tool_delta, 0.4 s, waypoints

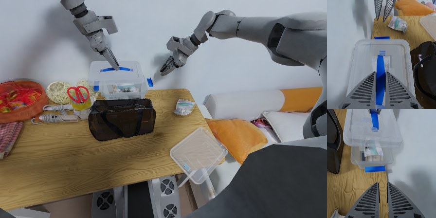R 53 426 689, -50 85 15, -14 -25 96, 21. L -190 378 616, 36 92 16, 27 6 -96, 23. Base. Head -15 49. Camera 633, 10 73 67, 99 -14 0

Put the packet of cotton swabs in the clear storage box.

R501499502500501499489 L513500533499500500496 E500499
